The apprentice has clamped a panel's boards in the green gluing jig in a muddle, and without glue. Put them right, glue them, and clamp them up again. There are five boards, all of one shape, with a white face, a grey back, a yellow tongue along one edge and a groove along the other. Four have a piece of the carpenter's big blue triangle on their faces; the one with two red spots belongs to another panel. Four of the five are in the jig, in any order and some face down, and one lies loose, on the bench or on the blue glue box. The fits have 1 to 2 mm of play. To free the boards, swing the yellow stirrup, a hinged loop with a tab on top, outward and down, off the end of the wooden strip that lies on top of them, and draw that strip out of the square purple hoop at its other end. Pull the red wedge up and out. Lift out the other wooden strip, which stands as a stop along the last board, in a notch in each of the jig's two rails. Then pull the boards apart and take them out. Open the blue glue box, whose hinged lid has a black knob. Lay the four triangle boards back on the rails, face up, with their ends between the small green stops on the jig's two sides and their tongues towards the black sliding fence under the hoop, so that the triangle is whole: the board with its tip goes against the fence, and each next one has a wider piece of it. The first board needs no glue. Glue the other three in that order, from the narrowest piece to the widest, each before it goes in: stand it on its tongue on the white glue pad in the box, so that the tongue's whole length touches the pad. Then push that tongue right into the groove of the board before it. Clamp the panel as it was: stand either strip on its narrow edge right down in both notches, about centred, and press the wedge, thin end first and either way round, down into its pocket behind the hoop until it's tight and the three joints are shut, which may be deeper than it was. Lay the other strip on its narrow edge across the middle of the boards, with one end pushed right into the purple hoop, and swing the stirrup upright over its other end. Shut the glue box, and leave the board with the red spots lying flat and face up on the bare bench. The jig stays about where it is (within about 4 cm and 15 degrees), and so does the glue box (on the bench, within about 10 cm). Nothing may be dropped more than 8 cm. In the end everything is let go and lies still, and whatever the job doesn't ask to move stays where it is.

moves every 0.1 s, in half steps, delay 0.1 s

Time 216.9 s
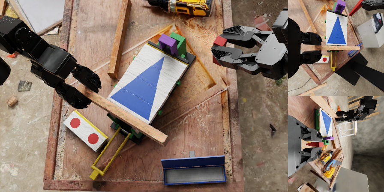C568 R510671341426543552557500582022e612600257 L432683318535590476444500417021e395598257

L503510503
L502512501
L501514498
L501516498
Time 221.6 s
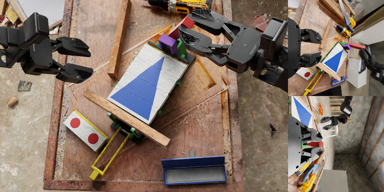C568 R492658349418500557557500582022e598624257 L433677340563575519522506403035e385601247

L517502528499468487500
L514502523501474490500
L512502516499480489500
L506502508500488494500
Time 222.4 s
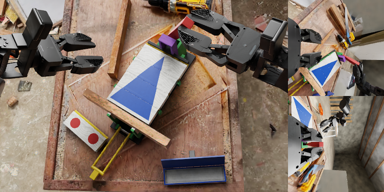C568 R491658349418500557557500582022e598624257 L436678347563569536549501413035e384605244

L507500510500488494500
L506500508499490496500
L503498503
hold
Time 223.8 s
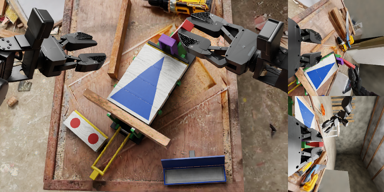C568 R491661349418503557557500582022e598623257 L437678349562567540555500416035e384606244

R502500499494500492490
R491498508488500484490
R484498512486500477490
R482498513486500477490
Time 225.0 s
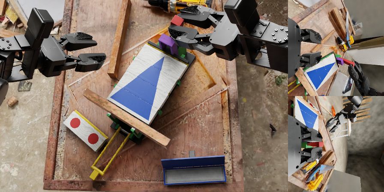C568 R486662352422534553556500583022e599615265 L437678349562567540555500416036e384606244

R492500506495502495490
R495494503
hold
hold
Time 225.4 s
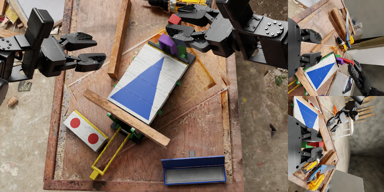C568 R485662353424538553557500582022e598615267 L437678349562567540555500416036e384606243

hold
R495508503497500495490 L503504503500486500500
R493518504493500488490 L507508506500472500500
R493524504493500490490 L512512501500468500500
R496524505496500493490 L512512501500468500500
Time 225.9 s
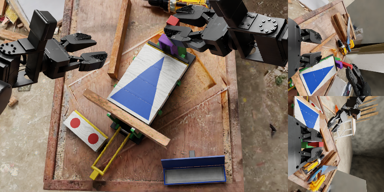C568 R483664354426543551557500582022e596615269 L437680351554567551568500427036e383608241

R499528502497500495490 L512512501498468499500
R500524500497500495490 L512510503499468498500
R501524498 L513510504501468498500
R501524498 L514510502500468500500
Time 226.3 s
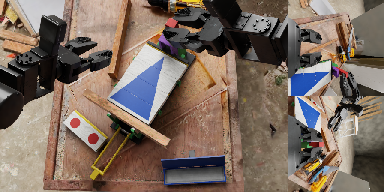C568 R483668354427546551557500582022e595616270 L437682352540567563584501446036e383612238

R502526499 L518512501498468499500
R505526497 L517512505499468498500e527542493
R507524496 L519520507501468498500e535548495
R510524495 L519528507501466498500
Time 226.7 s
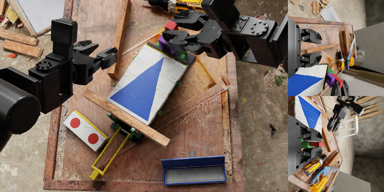C568 R482671354426545551557500582022e594617270 L438685354522567571595501469036e387618237

R509522496 L519534507499478498500
R509520496 L514534508499490498500
R507518496 L503528511
R507518496 L506522508500496500500
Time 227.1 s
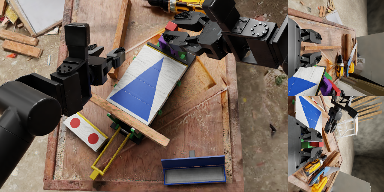C568 R482671354426545551557500582022e594618270 L440691356515567573598500480036e393624238

R509518496 L507518506
R509516496 L507516504500498500500
R509516496 L505514504
R507518496 L505514504500498500500
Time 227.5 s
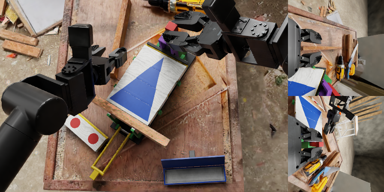C568 R482671354426545551557500582022e594618270 L441694357514567573598500482036e395625239

R507518496 L505514504
R509516496 L505512504500498500500
R509516496 L506508502
R507518496 L506502500
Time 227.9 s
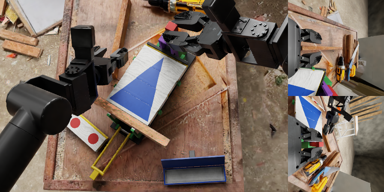C568 R482671354426545551557500582022e594618270 L441696358513567573599499483036e397626239

R507516496 L504500499
R509516496 L504500499
R509518496 L504500499
R507516496 L504500501
R509516496 L504500501
R509518496
R507518496
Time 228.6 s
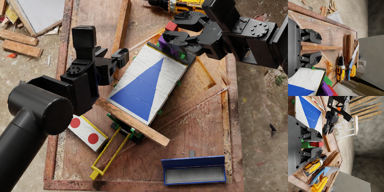C568 R482671354426545551557500582022e594618270 L441697358513567573599500483036e398626240

R507516496
R509516496
R509518496
R507516496
R505512497499502498519 L504512516
R502508499499502498519 L505522526
R501502498499500498516 L506524529
R500500500498500499507 L501512517
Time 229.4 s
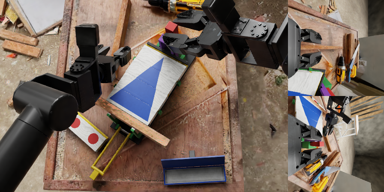C568 R483672354427546551557500582038e594618270 L442700361513567573599499483036e401627242

R502500501 L501510513
R502502501 L502510515
L502512515
L502508513
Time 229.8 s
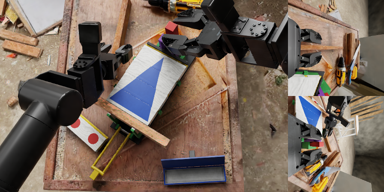C568 R482672354427546550557501582039e593618270 L443703364513567573599499483036e404627245

L501508511
L501506511
L501506511
L501506511
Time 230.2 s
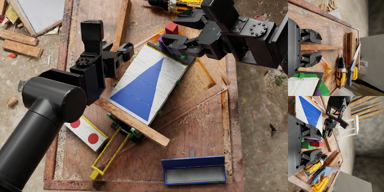C568 R482672354427546550557501582039e593618270 L443704366513567573599500483036e407627246

L500504506
hold
hold
hold
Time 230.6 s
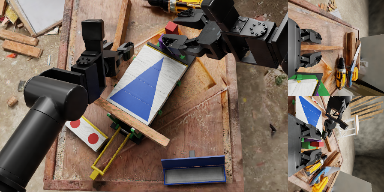C568 R482672354427546550557501582039e595617269 L443705367513567573599500483036e408626247

hold
R522490481 L500498500500502500473
R542478462501498498500 L500500500500502500473
R552472455 L499502498500500500479
R537484444500490494500 L497504497499500502490
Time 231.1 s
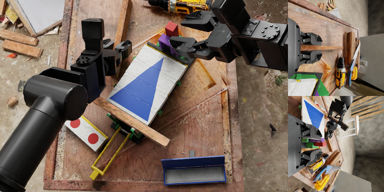C568 R488669350427547550557500582039e599613267 L443704367514567573598499482019e408626247

R526500431497484489500 L497502497499500502490
R521508427495484488500 L497502497500500500490
R518514424495482488500 L497502497
R514520421496480486500
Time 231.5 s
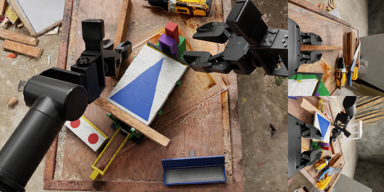C568 R495668336426553541547498588039e607604263 L443705367514567573598500482019e408626247

R514520421494482486500
R509514448496488493500
R508512450496488493500 L499472498
R512516435495484488500 L500442500
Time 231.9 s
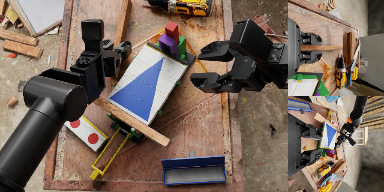C568 R497671325427560533538497592039e610598261 L443704366513568572598500482019e406626247

R516520423496482486500 L500420506
R508512450496488491500 L501442511
R509514448496488491500 L498448499
R512514437497484489500 L496440486500502500490
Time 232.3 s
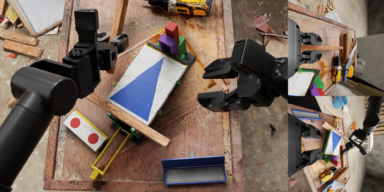C568 R499674314429566524529496596039e612594260 L443693365513568572598500482019e401623246

R516518423496482486500 L495420488
R510512449496488493500 L497446497
R510512449496488493500 L494464477502506501490
R514516437495484488500 L490470449499512502490
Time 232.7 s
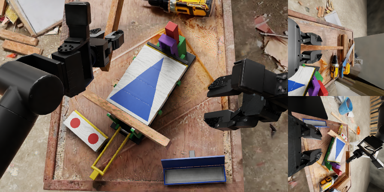C568 R502676303432571516519496598039e613591259 L443682362516567573598500479019e395621243

R514518421494482486500 L484466439499512502490
R508510450496490491500 L493478465500506500490
R508514450496488493500 L493486460501508498490
R509520438495484488500 L490488441500512500490
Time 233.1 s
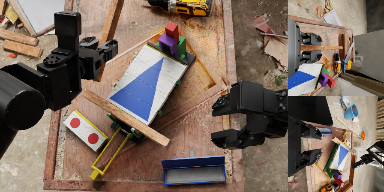C568 R504679292436577508509497600039e613591258 L441678352521567571596500472019e386619236

R510526422494482486500 L482488430500512500490
R488536438496486493500 L489488430500512500490e461494441
R473552457495490495500 L489488428500512500490e465494440
R469560464495494495500e473586499 L491488429500514500490
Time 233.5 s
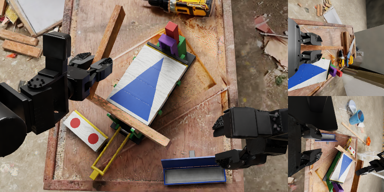C568 R503686281442581500499499600039e612596258 L438676338527568569593500464019e378616225

R481536478e485554494 L503490430500514500490
R495510488 L517492432502514501490
L527492433500516500490
L537498438499516502490
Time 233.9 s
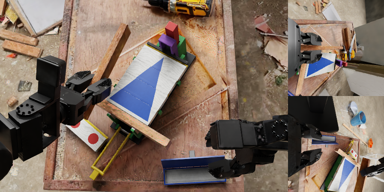C568 R500691278443582499498500600039e609604259 L440674323534568565589500454019e373614216

L547500445500516500490
L553502446498514499490
L530500467500508500490
L523512479500506500490
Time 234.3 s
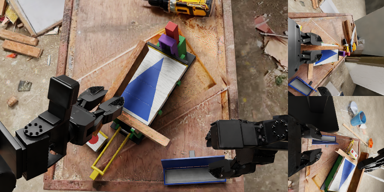C568 R500691278443582499498500600039e609604259 L449674314539568562585500447019e372613213

L520524483500506500490
L525526478500506500490
L521520483e509518492
L518514487500504500490e508518494
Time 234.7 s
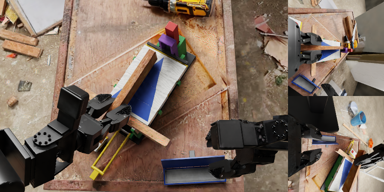C568 R500691278443582499498500600039e609604259 L452679310541568561583500444019e372615212

L515510492
L509504496
L510502501
L511502505
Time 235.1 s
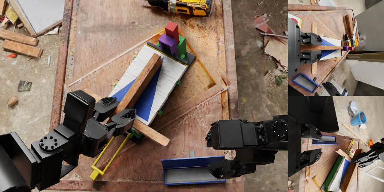C568 R500691278443582499498500600039e609604259 L454680309541568560582500443019e373617211

L510502509
L507500512
L505500512
L504500507
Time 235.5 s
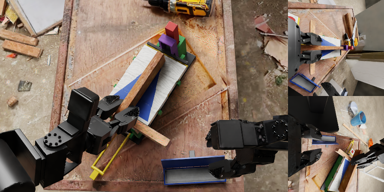C568 R500691278443582499498500600039e609604259 L455681311542568560582500443019e374618213

hold
hold
hold
L503500505
L506502508501500498490
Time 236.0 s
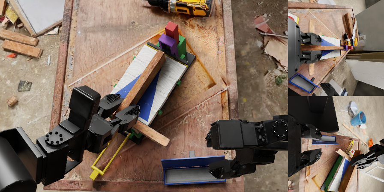C568 R500691278443582499498500600039e609604259 L456681312542568560582500443019e375618214

L509502511
L511502513
L511500513
L508500515
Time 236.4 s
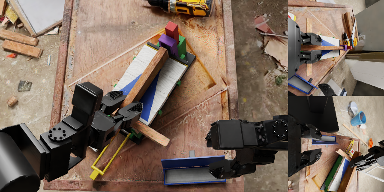C568 R500691278443582499498500600039e609604259 L458681314542568560582500443019e376620216

L508500515
L509500513
L507500510
L507500510
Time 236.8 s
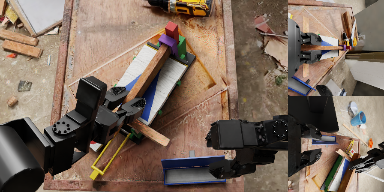C568 R500691278443582499498500600039e609604259 L459681317542568560582500443019e378621218

L507500510
L504500507
L499500502
hold
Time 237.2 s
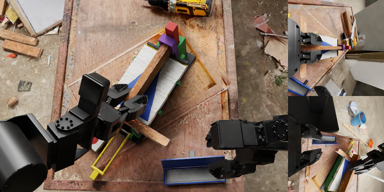C568 R500691278443582499498500600039e609604259 L460681318542568560582500443019e379621220

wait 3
L501500502
L502500507
L502500507
hold
hold
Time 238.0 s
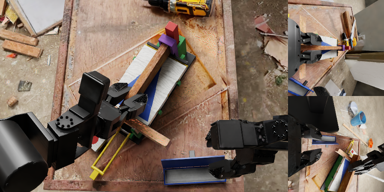C568 R500691278443582499498500600039e609604259 L460681319542568560582500443019e379621220

hold
R490516499 L502500501501500498518
R480532498 L502500501501500498518
R481534493 L487482480500500500515
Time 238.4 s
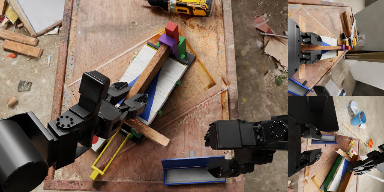C568 R498693279443582499498500600039e608606259 L461681319543567561582499443030e378620219

R490526493 L472464461500500500507
R491522493 L463454454
R495514495 L477472471
R499508487 L474482466505500497500
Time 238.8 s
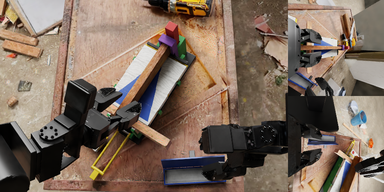C568 R496697277443582498498500600039e606611259 L455674312543567561582500443036e373615212

R501506482 L467486449507500496500
R501506473 L454490437505500497500
R503506482 L474494459
R503502482 L473498463505500497500
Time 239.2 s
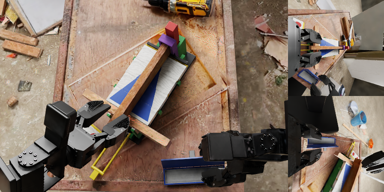C568 R496698274442582498498501600039e606611258 L449672303544564563582500442036e367607200

R503500476 L469494449508500494500
R502500465 L455504431506498493500
R503502476 L473506455
R503502482 L474514453503500497500
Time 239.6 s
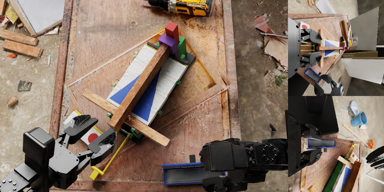C568 R496697269443582499498500600039e607611257 L442671294546559567582500443036e364597190

R502504484 L469508448508502494500
R502506480 L455520431505500495500
R502506486 L470516454
R501508488 L473526455501500496500
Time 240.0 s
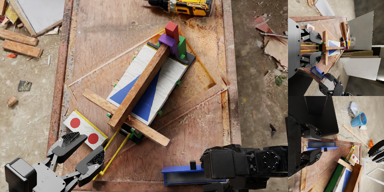C568 R496698267443582499498500600039e607611256 L437671286549553569582500442036e363589184

R502510486 L470526452508500494500
R501512482 L457542438505498495500
R499506487 L475530457
R498508491 L477534462503500497500
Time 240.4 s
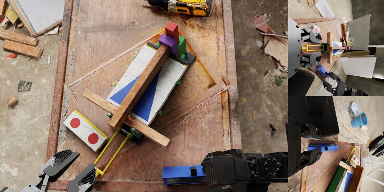C568 R497699264443582498498500600039e607611255 L430677276550548572582500443036e363587181

R498510491 L474538459508500494500
R499514489 L465558446506500493500
R498510491 L481538465
R497510495 L482540468501500496500
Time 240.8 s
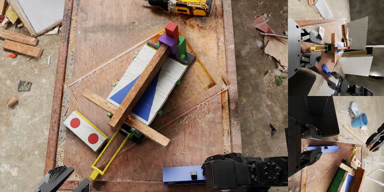C568 R497701263443582498498500600039e607612254 L425684269552542574582500442036e364591180

R499512498 L480544467505500495500
R499512496 L475560457505498497500
R499508496 L485540471
R499506498 L494536486
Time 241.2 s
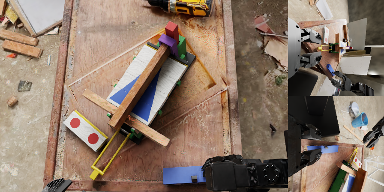C568 R497703262443582498498501600039e607613254 L421692263553538576582501443036e366599180

R498504499 L497534495501500498500
R498504499 L500534494
R498504499 L499528496e513530489
R500504500 L499522496e513526489
